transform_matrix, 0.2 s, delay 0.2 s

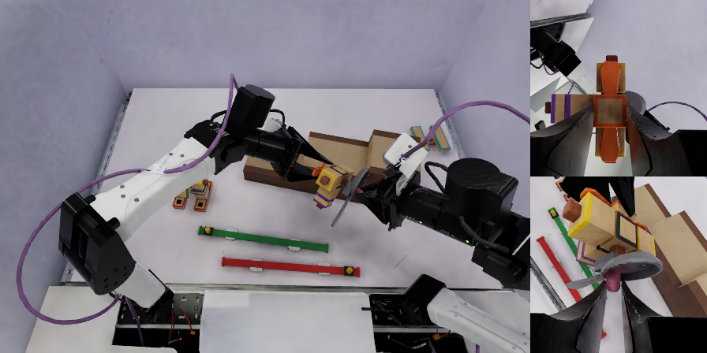R 165 -139 306, 62 69 -38, 76 -65 5, 14. L 231 -69 290, 2 -89 -46, 53 -38 75, 31. Camera -110 32 836, 51 2 -86, 1 -100 -2
right matrix: 0.216 0.756 0.618 0.165 0.316 -0.653 0.689 -0.139 0.924 0.047 -0.380 0.306; gripper: 0.014
left matrix: 0.845 0.535 0.019 0.231 0.263 -0.382 -0.886 -0.069 -0.467 0.753 -0.463 0.290; gripper: 0.031

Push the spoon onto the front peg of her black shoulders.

right matrix: 0.228 0.751 0.620 0.164 0.321 -0.659 0.680 -0.141 0.919 0.044 -0.391 0.305; gripper: 0.000
left matrix: 0.845 0.535 0.020 0.231 0.263 -0.382 -0.886 -0.069 -0.466 0.753 -0.463 0.290; gripper: 0.000
